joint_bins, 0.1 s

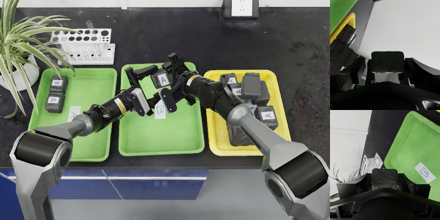R joints 31 112 -87 19 17 -113, 472 2 200, 65 48 -59, -45 -37 -81, 53. L joints -15 120 -61 43 -61 30, 463 40 183, 62 -79 0, 45 36 82, 71. Camera -25 6 896, 48 1 -88, 2 -100 -1

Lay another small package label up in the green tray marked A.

128 128 128 128 128 128 35 128 128 128 128 128 128 85
